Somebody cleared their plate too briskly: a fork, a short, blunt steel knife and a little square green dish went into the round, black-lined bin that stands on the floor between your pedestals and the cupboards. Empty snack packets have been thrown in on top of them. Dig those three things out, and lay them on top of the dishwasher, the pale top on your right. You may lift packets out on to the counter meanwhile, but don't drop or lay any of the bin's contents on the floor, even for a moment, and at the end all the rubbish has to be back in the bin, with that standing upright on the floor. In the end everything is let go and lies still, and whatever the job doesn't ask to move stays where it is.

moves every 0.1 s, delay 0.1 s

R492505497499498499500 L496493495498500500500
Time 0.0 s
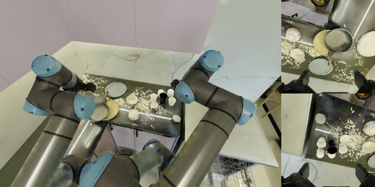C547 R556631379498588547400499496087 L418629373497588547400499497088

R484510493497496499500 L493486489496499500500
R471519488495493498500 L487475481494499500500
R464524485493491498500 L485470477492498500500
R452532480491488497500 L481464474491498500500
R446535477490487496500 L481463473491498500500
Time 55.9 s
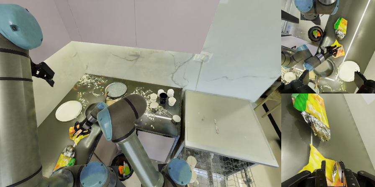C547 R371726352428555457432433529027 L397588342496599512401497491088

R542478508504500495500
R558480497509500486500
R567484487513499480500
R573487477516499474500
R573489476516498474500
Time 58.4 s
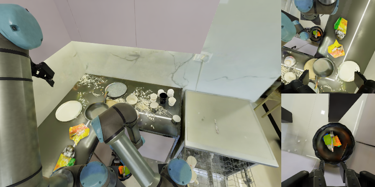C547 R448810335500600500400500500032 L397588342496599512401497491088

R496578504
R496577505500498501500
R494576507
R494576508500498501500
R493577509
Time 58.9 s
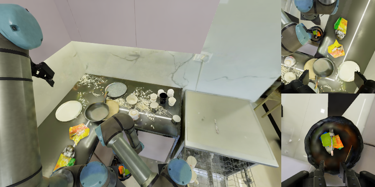C547 R446845337499600500400499497032 L397588342496599512401497491088

R494577508500498501500
R494575508
R494574507
R495568505
R497564503500499500500
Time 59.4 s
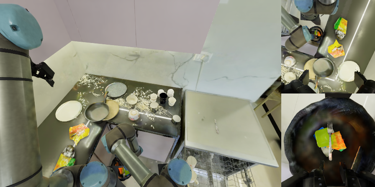C547 R442878341498600501400498495032 L397588342496599512401497491088

R499560501
R499559501
R500551499
R500543499
R501524499
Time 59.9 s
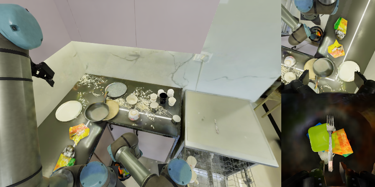C547 R441904342498600501400498494032 L397588342496599512401497491088

R501510499
hold
hold
hold
hold
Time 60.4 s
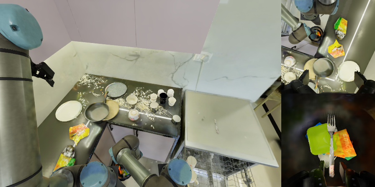C547 R442909342498600500400499494032 L397588342496599512401497491088

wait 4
R499509501500500500493
R499518501500500500493
R500528500500500500491
R502530498
R501527498
R501522498
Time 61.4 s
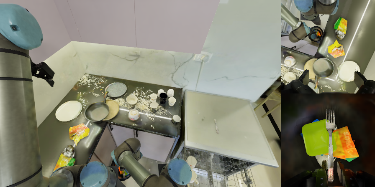C547 R441917343498600501400498494023 L397588342496599512401497491088

R502516498
R502513498
R502508498500500500477
R502504498500500500477
R502502498500500499478
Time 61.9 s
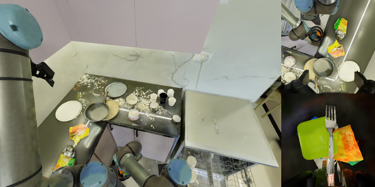C547 R441923343498600501400498494018 L397588342496599512401497491088

R501501498500500499487
R500491499500500500487
R500481499499500500487
R499470501
R498467504
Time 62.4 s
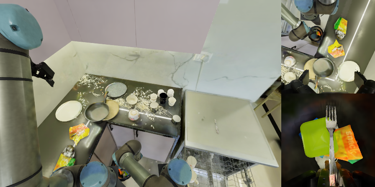C547 R441919342498600501400498494013 L397588342496599512401497491088

R498463503
R498460503
R498453503
R498449503
R498446503
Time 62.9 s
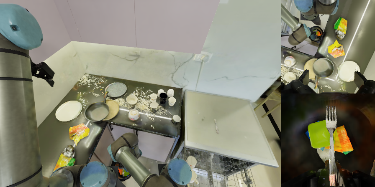C547 R441901343499600500400499494013 L397588342496599512401497491088

R498446503500500499490
R499445502
R499445502
R499443501
R498441501
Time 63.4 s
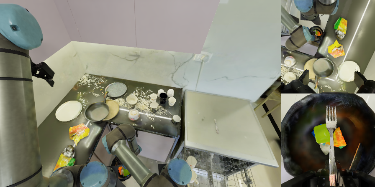C547 R440876344500600500400500494013 L397588342496599512401497491088

R499448501
R499455501
R499476501
R499489501
hold
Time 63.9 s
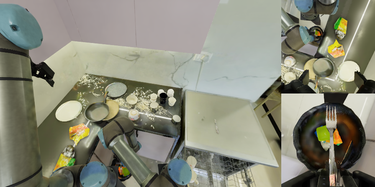C547 R440857344499600500400499494013 L397588342496599512401497491088

hold
hold
R503490498
R505480497
R509461497500501499490
R509451498
